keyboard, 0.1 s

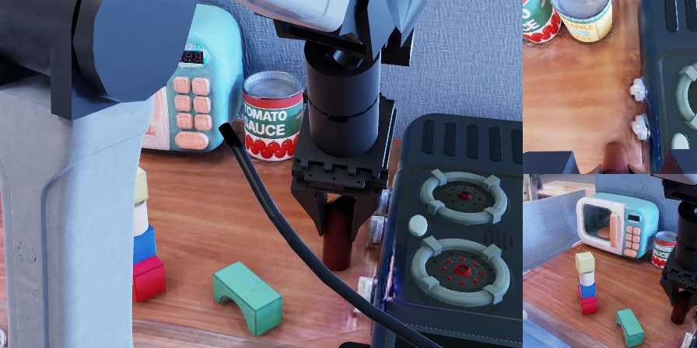R 69 452 593, 10 92 39, 97 0 -25, 25. Camera 499, 0 55 83, 100 0 0

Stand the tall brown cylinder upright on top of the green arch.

> a5 r12 s4 x6
